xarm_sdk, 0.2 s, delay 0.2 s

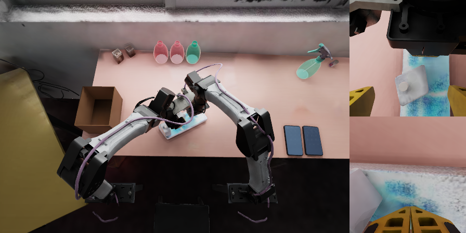R 358 -53 49, -12 18 -98, 46 -86 -21, 0. L 339 18 107, 33 -51 -80, -85 -53 -1, 73. Camera 51 36 852, 34 -1 -94, 0 -100 1
right.set_servo_cartesian([358.0, -53.0, 49.1, -167.6, 1.1, 28.5])
right.set_gripper_position(0)
left.set_servo_cartesian([338.9, 17.8, 106.5, -179.5, -37.1, -58.0])
left.set_gripper_position(658)

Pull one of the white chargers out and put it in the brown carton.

right.set_servo_cartesian([359.2, -56.0, 33.3, -167.6, 1.2, 27.5])
left.set_servo_cartesian([343.9, 6.9, 57.5, -180.2, -37.6, -53.9])
left.set_gripper_position(650)
